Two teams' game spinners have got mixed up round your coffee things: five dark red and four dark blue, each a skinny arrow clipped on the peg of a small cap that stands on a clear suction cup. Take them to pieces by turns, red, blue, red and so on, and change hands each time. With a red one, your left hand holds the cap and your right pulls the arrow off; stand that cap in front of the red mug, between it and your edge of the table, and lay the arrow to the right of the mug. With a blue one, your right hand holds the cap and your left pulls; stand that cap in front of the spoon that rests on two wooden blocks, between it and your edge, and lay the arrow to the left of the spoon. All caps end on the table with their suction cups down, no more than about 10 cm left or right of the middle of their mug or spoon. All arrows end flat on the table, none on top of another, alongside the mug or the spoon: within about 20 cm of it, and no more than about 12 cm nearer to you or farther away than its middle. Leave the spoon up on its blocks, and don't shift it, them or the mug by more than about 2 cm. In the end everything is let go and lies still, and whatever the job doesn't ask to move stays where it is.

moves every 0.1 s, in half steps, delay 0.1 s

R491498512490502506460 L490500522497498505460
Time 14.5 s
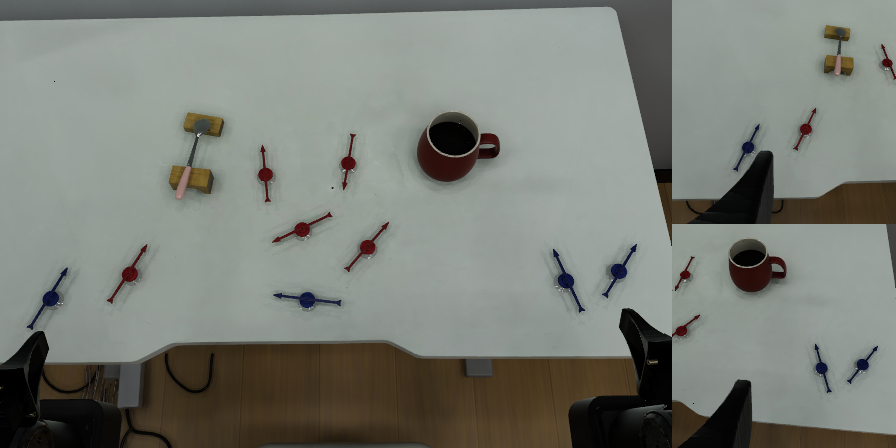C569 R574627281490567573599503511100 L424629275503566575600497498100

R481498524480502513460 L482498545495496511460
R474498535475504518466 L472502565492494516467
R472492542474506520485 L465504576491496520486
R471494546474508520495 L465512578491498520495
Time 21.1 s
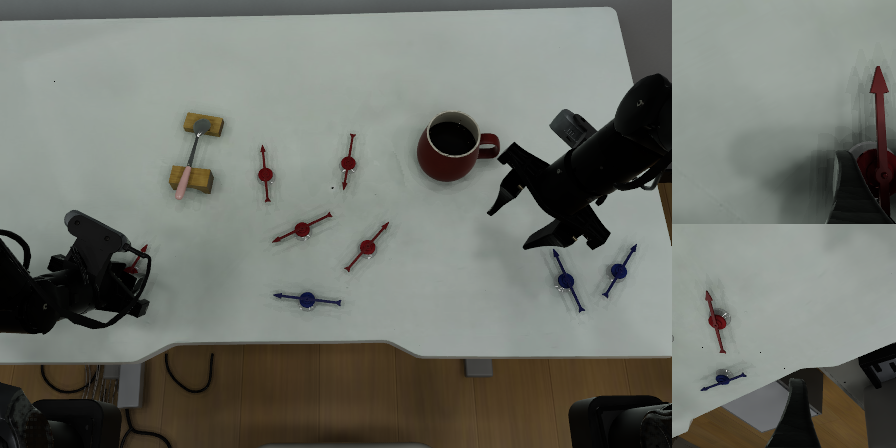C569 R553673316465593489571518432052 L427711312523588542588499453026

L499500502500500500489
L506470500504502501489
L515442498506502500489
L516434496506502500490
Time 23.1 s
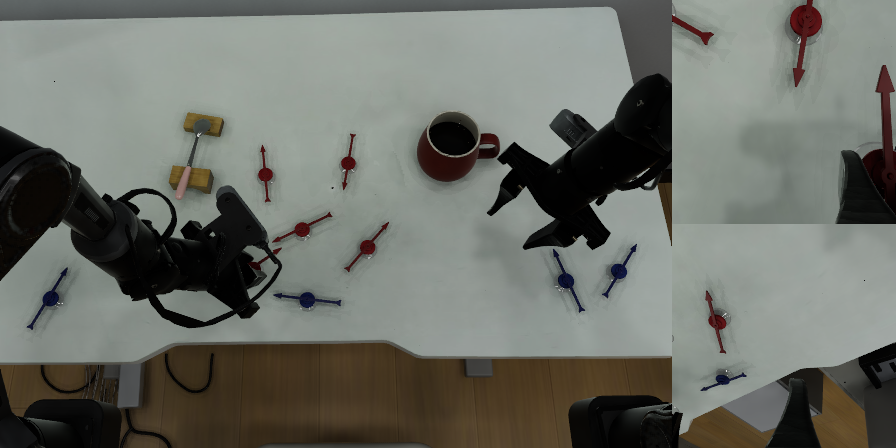C569 R553673316465593489571518432052 L474697309541589521558493419024

L579500492497512503490
L577502491499512504490
L577502491499510504490
L579502492501510504490
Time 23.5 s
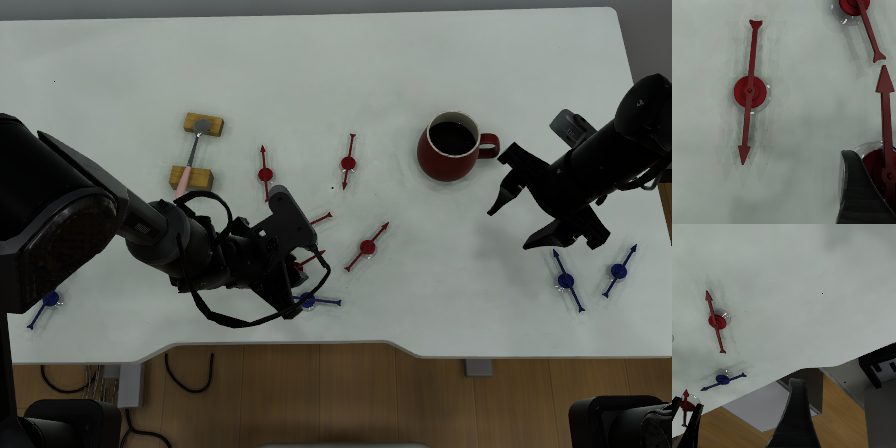C569 R553673316465593489571518432052 L489697308542589518551493415024

L577502491501508504490
R501510498496502499500 L576500493501506504490
R501520496492506498500 L576500493
R500530494488510497500 L578500494503502505490
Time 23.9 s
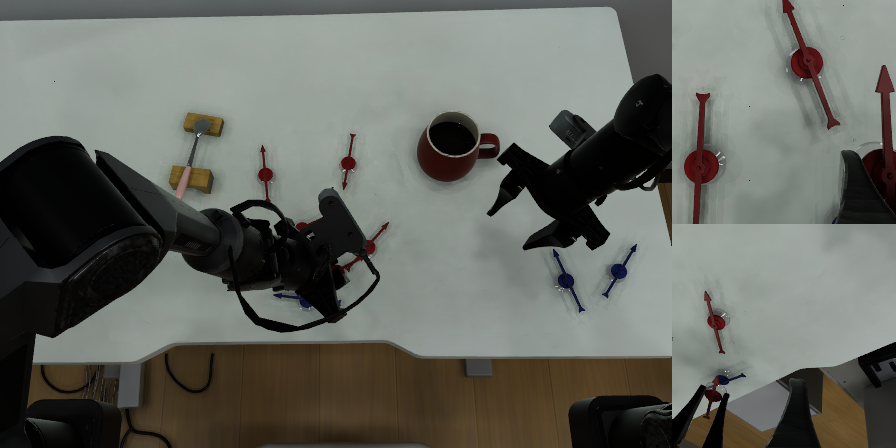C569 R553674316465593487570517431052 L504697307542589517548494412024

R500534494486512496500 L578500496
R498536493486512496500 L578498496505500503490
R498536493486512498500 L577498498504496501490
R498536493486512498500 L577498498504496499490
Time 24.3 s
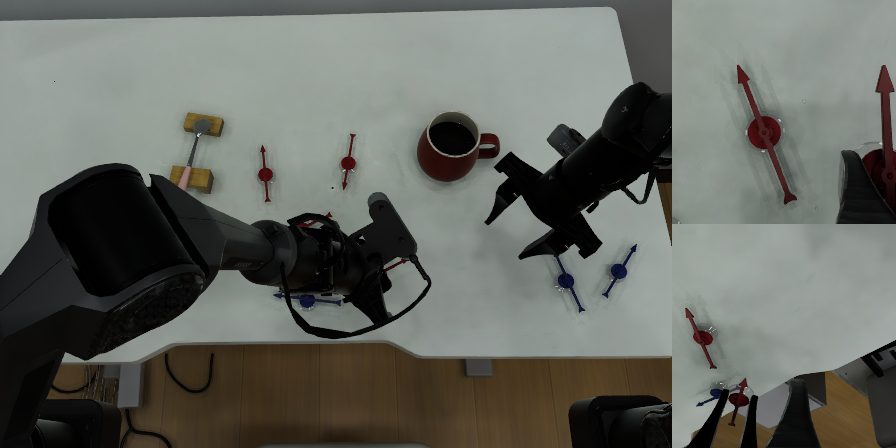C569 R553680314466592482566510425052 L518697306541589519547497412023

R498536493484512498500 L577498498504494499490
R498538493484512498500 L577498498502492499490
R498536493484512500500 L577498498502490499490
R497524495490508499500 L550498499502492501490
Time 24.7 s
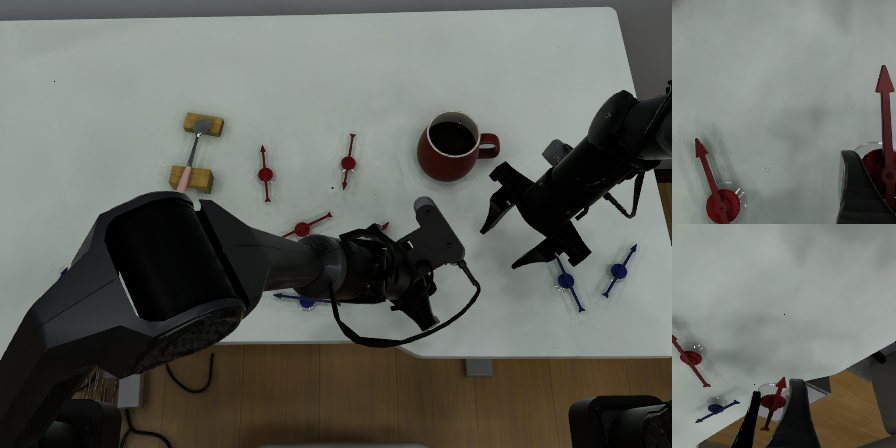C569 R553687313466591476561502420052 L532697306543588522548498412023

R499520498494506500500 L541506501502490501490
R499518498 L537512501502490501490
R499518498 L537514501502490501490
R499514498 L529510501502494501490
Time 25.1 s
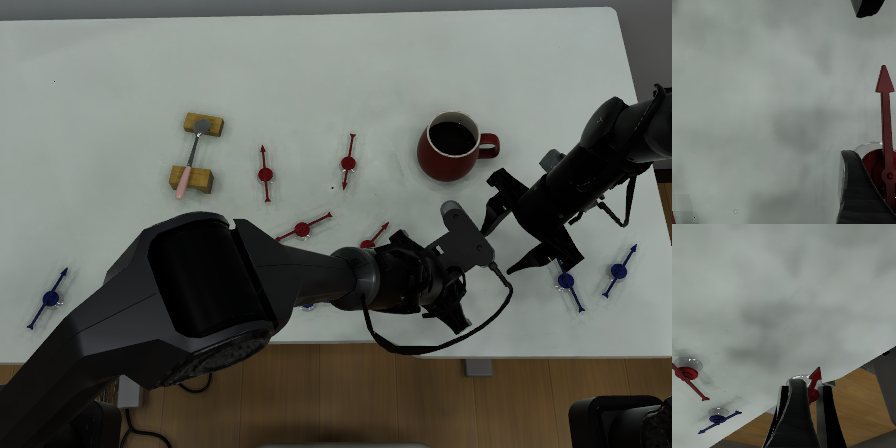C569 R553690313465590474558499418052 L539699305542587524553498415023

R499510498 L520510503
R499510496 L514512504503496503490
R499508496 L511514505503496505490
R497508495 L509512504
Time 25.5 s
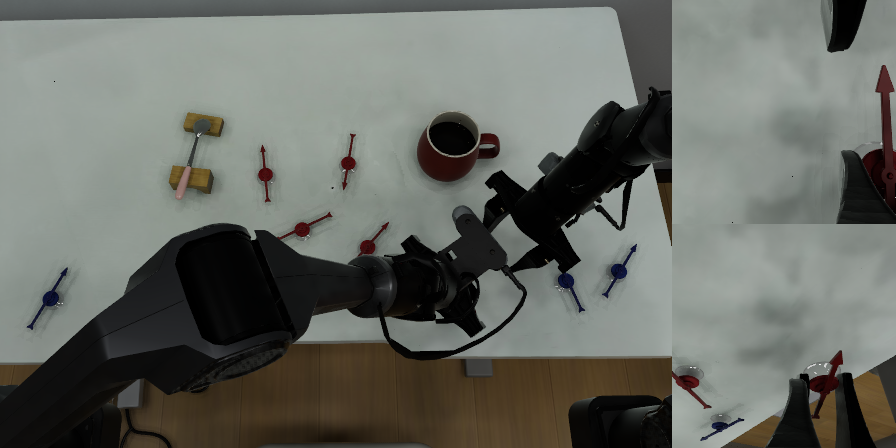C569 R553692313465590475557499418052 L543702305541588525555498417023

R497508495 L509510504
R497508495 L509510504501498502490
R497508495 L510510503
R497504495 L506506502
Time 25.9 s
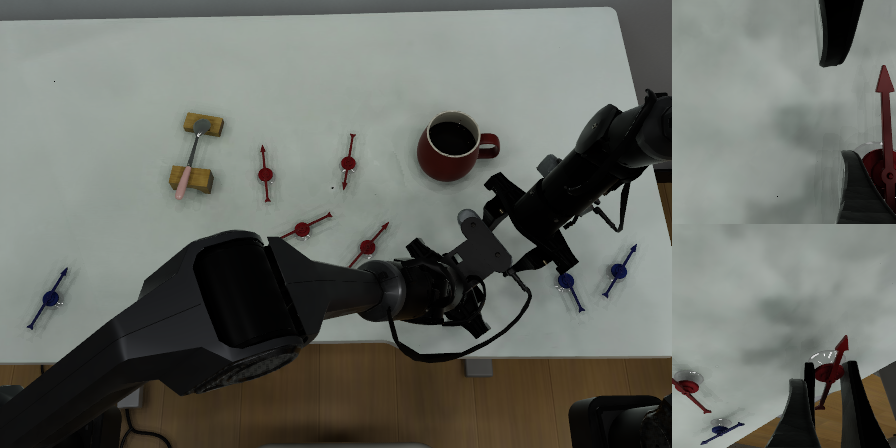C569 R553693313465590475557499418052 L544705305540588526556499417023

R499502496
R499500496 L499496504
R499500496 L499494504
R497500495 L499494504
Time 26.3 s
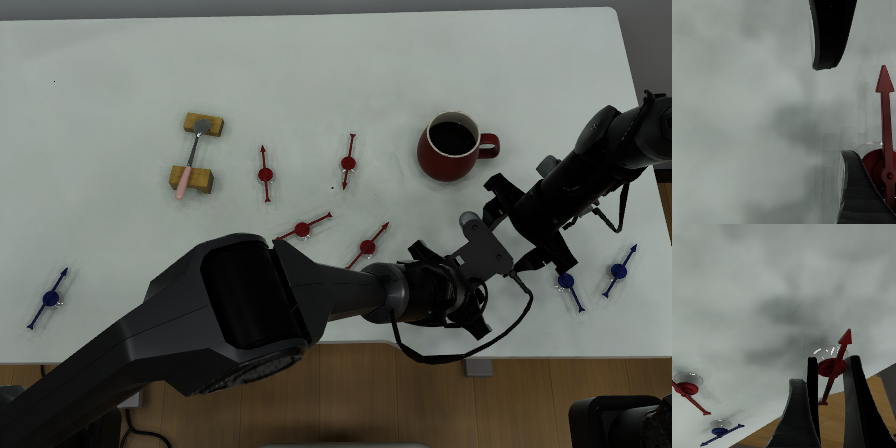C569 R553693313465590475557499418052 L545706305540588526556499417023

R499500496 L501496504
R499500496 L501494502
L501496502
hold
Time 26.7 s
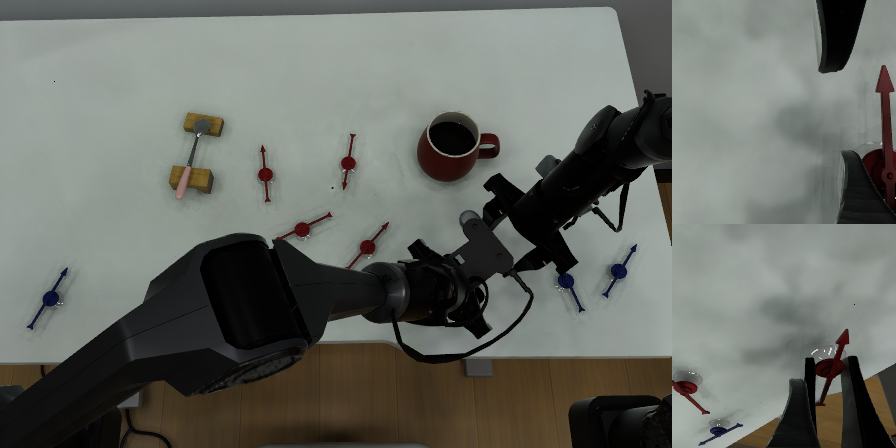C569 R553693313465590475558500418052 L544705305539588527556500417023

hold
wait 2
R496524491496500499477
R491542487496502501477
R492540490498500499489
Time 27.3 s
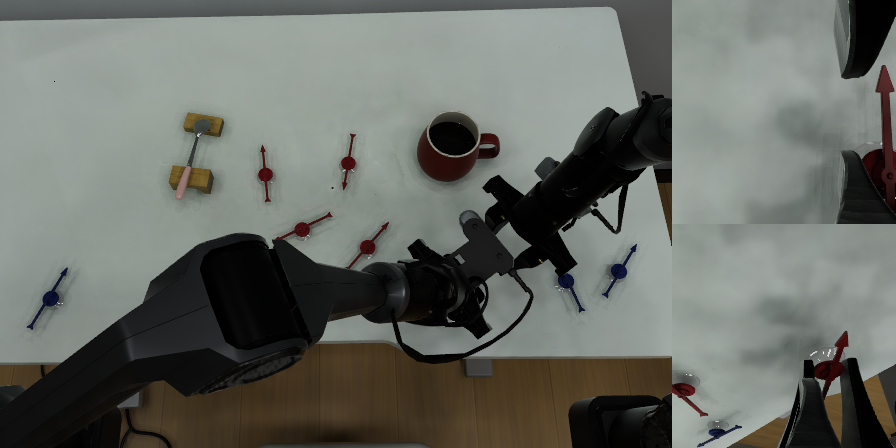C569 R552695312465590474557499418035 L544705305539588527556500417023

R493538494
R495534497
R495528497
R496522499
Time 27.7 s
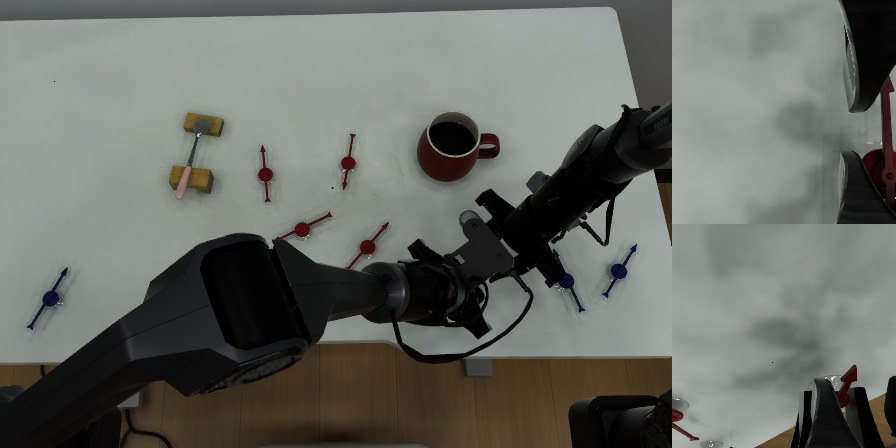C569 R551702311465590473557498418029 L544705305539588527556500417023

R496518501
R498512501
R497506503
R498502506
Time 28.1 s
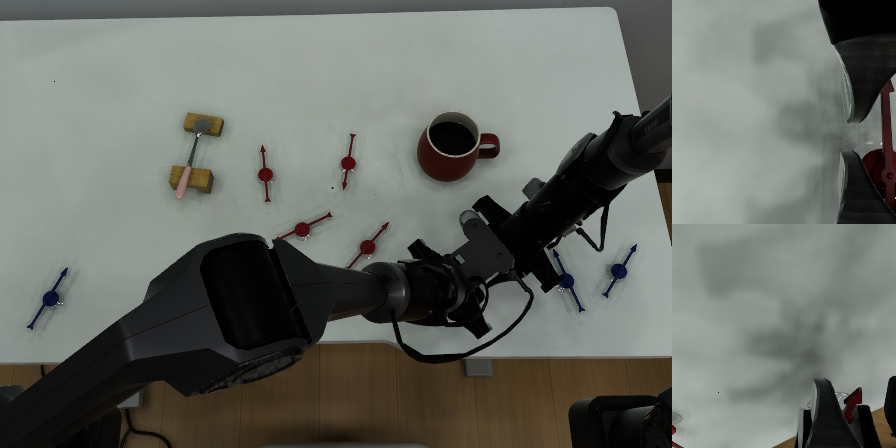C569 R551704310465590473557498418029 L544705305539588527556500417023

R499502504
R499502504
R499502504
R499500504502500501470
